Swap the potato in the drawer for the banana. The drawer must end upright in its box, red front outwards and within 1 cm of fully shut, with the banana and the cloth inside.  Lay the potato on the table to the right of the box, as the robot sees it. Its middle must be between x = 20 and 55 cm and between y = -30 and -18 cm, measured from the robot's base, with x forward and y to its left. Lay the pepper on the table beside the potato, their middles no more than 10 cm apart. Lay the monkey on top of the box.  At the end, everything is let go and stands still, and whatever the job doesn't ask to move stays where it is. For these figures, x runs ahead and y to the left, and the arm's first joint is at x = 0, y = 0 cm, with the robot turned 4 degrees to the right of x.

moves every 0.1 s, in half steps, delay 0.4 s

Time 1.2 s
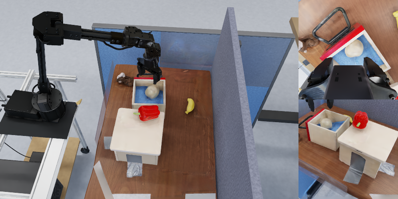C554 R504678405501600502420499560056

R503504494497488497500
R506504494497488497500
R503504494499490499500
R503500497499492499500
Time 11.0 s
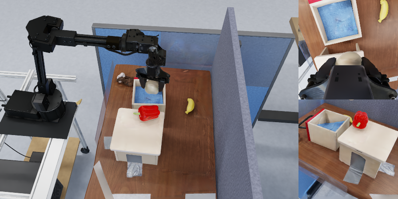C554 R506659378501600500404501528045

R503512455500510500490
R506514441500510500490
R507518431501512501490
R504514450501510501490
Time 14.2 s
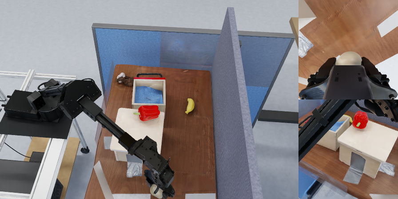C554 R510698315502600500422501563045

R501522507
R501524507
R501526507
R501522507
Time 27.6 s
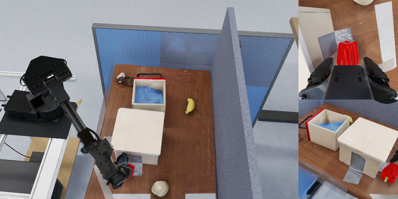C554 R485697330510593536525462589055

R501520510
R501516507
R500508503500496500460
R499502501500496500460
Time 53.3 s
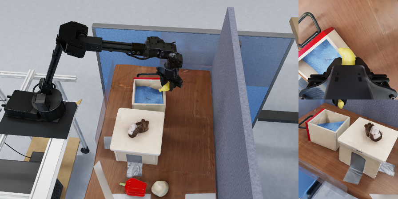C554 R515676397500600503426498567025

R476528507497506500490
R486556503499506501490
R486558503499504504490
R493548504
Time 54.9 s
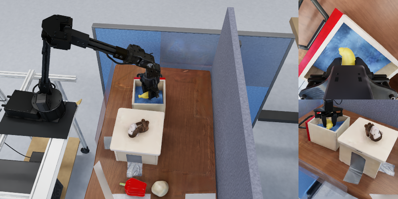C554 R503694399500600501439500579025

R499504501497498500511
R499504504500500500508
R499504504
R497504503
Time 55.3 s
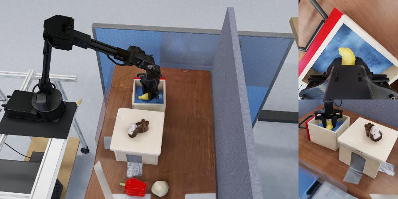C554 R503694399500600500439500579026

R499502501
hold
hold
hold
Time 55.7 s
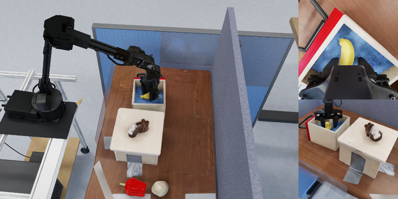C554 R503695399500600500439500579034

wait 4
R503454506497506497500
R507408510494512497500
R506406531490520496500
R509416548490528490500
R502462564489526494500
R502494569486526497500
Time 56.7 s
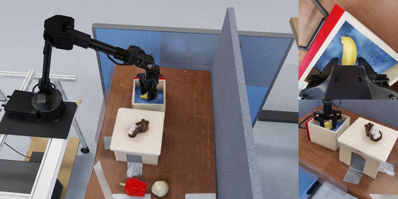C554 R502688400497600497446501584034

R500512571487524499500
R502524569489522497500
R502518547492516497500
R502516538492514497500
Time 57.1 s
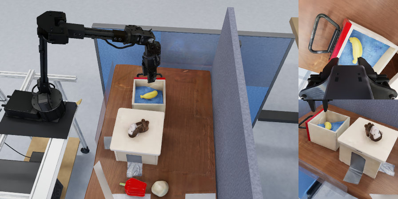C554 R503679411501599489465510593034

R500520537490518496500
R499520535490516499500
R499510524494508500500
R504512513497506497500
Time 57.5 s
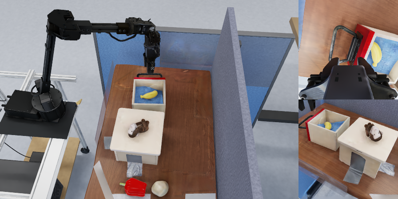C554 R504684423500598482482518597034

R506516508496510496500
R504516510496508496500
R503512511499506496500
R504508510499506496500
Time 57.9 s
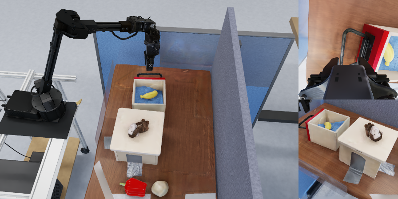C554 R503688427499597477490522597034

R507508507499506496500
R506510508499504496500
R506508508499504496500
R506504506
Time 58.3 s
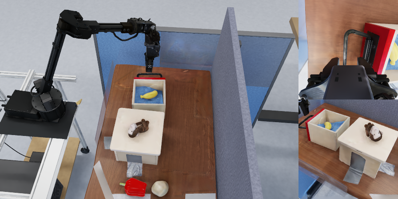C554 R503691428498597475496525597034

R504498504
R506496503
R507496501
R504496501
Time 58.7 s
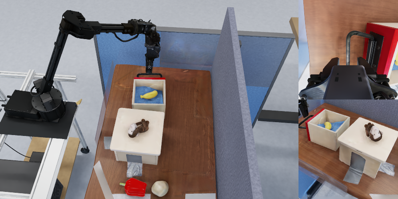C554 R503693429499597474499526597034

R504496501
R504496501
hold
hold
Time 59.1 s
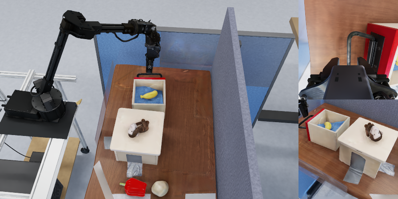C554 R504693429499597474499526597034

hold
R500512492
R500524486499502501500
R497526483
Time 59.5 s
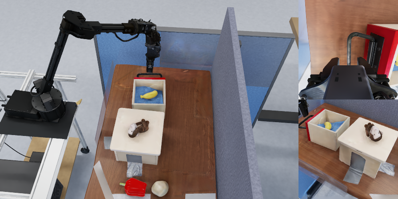C554 R504693430500597475499525597034

R493526482496504504500
R493522484
R496518487
R496516487
R496518487
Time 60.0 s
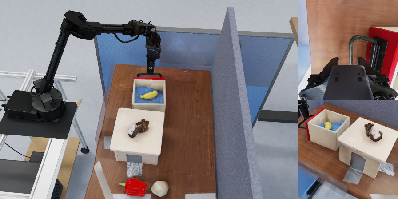C554 R504695430501597474499526597034

R496520487
R494518489
R496510490499502504465
R497506492499502504465
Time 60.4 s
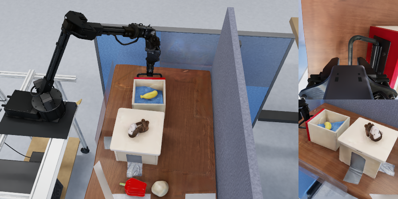C554 R504698429501597474499526597034

R499504493499502501480
R497504494499502501493
R497504494500500503493
R499504496500500503493
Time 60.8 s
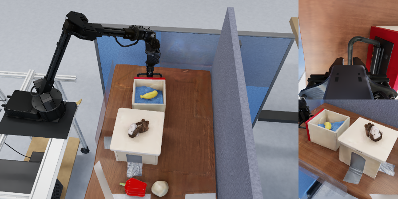C554 R504700428501597474500526597008

R499504496
R499502496
R497502497
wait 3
R486496494500492500493
R473492493501484499493
R466490494500480500493
R465486499501480499493
R472488483500486497493
R476492465499492499493
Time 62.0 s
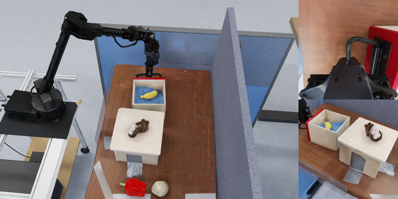C554 R502700427502597475495525597008

R477494466499502499493
R482494465500512497493
R499498476500522500493
R513502484500532503493
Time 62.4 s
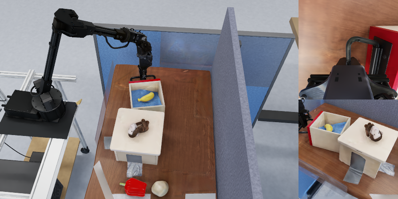C554 R496700423504597476484525596008

R523498489500528503493
R524496487500524500493
R521496479500522500493
R520496472500522500493
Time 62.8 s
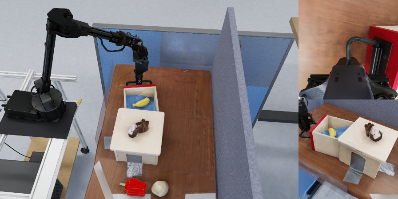C554 R494700418502597474492526596008

R518494459500514497493
R515490450499506496493
R511488446500504494493
R503492441
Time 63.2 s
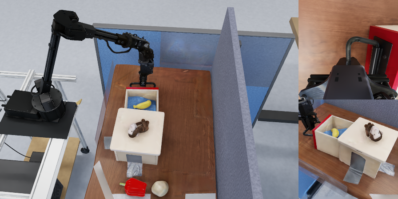C554 R499700415498597475502525597008

R500494435
R498496436
R497496443
R497494452
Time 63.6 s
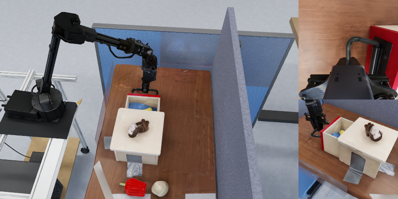C554 R500700404497597475507525597008

R498494459
R500494475
R501494479
R501496479
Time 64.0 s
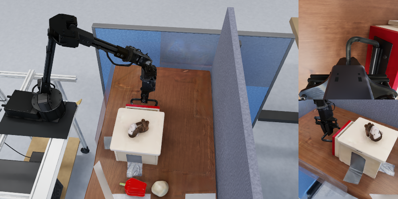C554 R499700394497597475507525597008

R501496476
R501494476
R501494479
R501494482
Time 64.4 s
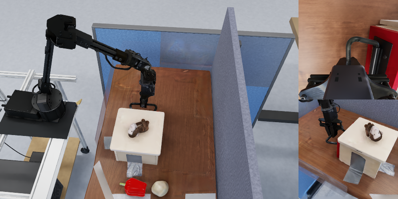C554 R499700391497597475507525597008

R500494480
R501496484
R503496492
R503494492
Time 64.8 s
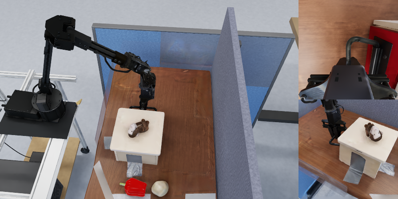C554 R498700387497597475507525597008

R503494492
R503494492
R501496493
R501496493
R501498493
R500500494
R501500496
R501498496
R501498496
hold
R500500497497498500523
R500500497499500501523
R497500500501502501515
R500500511
R500500508
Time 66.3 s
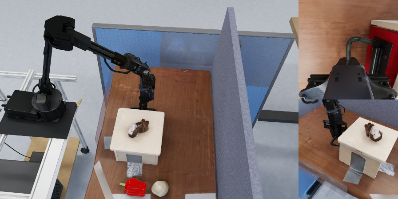C554 R499700385498596473507527596021

R500500506
R500500506
R504474521501498499527
R504446535503498500527
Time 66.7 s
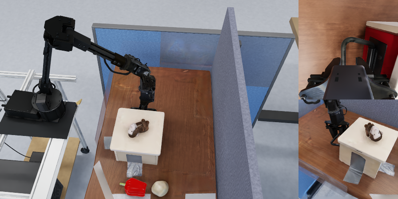C554 R498700385498596473507527596029

R504432541501498499514
R510428544
R509426559503498497500
R510420572504500496500
R509448551503500494500
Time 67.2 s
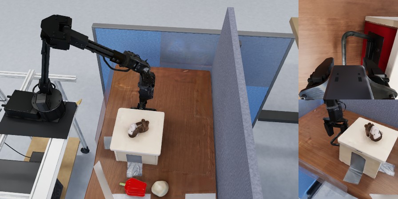C554 R498692386495596473509527596055

R503480525
R500494511
R500496511
R500498511
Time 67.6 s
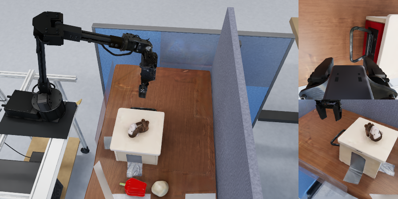C554 R499679396496597474508526596055

R501496510
R500496506
R500498506
R500498506
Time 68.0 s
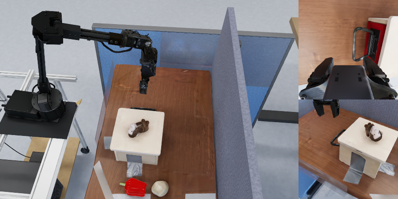C554 R499679396496597474508526596055

R500500503
R499500501
hold
hold
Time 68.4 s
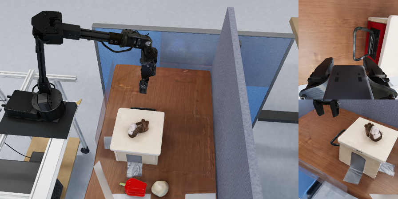C554 R499679397496597474509526596055

hold
hold
hold
hold
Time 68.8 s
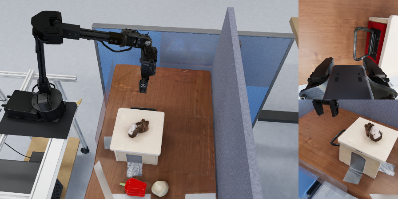C554 R499679397496597475508526596055

hold
hold
hold
hold
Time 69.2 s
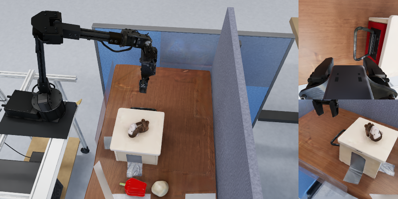C554 R499679397496597475508526596055

hold
hold
hold
hold
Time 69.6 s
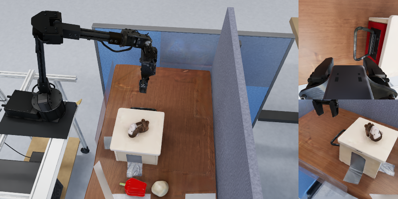C554 R499679397496597475508526596055

done
